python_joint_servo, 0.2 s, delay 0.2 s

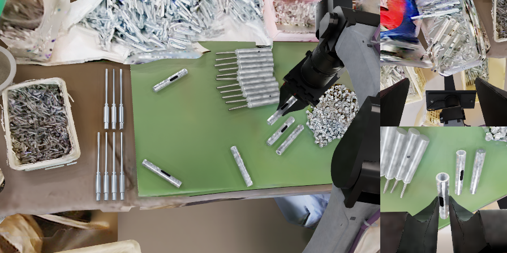R joints -10 123 101 -68 0 39, 382 -359 69, 0 0 -100, -75 -66 0, 12. L joints 11 86 111 -88 6 9, 272 355 315, 46 -1 -89, 1 -100 1, 87. Camera -1 1 870, 38 -18 -91, -7 -98 17
right.servo_j([-0.179, 2.141, 1.754, -1.186, 0.006, 0.676])
right.gripper.move(0.012)
left.servo_j([0.200, 1.497, 1.935, -1.544, 0.099, 0.164])
left.gripper.move(0.087)

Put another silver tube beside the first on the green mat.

right.servo_j([-0.168, 2.154, 1.730, -1.167, 0.002, 0.652])
right.gripper.move(0.000)
